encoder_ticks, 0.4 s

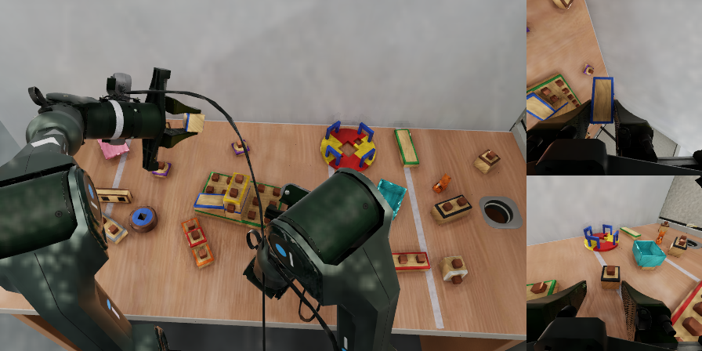R joints 43 104 -20 79 -56 -14, 293 -118 29, 77 -39 -51, -45 -89 0, 53. L joints 21 95 -60 -67 61 -2, 386 127 170, 54 -64 -54, 60 -16 79, 31. Camera -112 -31 712, 58 3 -81, 6 -100 0
2539,3237,1821,2947,1408,1894,53,2292,3133,1366,1288,2746,2022,31

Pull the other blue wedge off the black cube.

2597,3193,1835,3044,1385,1852,54,2255,3115,1374,1442,2701,2114,0
